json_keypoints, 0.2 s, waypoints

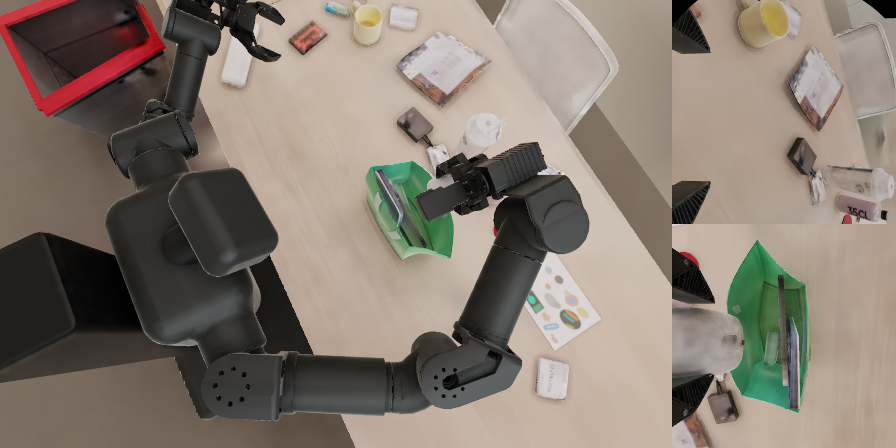R 493 -64 412, 3 21 -98, -1 98 21, 62. L 381 549 218, 72 -39 -58, -50 -87 -3, 108. Camera 160 -222 1215, 11 23 -97, 90 -44 0
{"right": {"points": [489.4, -88.7, 529.4, 493.4, -103.8, 403.5, 492.2, -23.3, 420.7]}, "left": {"points": [294.7, 595.8, 287.4, 348.8, 493.9, 215.4, 412.4, 604.9, 219.8]}}

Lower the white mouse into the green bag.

{"right": {"points": [488.8, -88.0, 518.8, 493.7, -83.9, 397.1, 493.1, -42.9, 405.7]}}
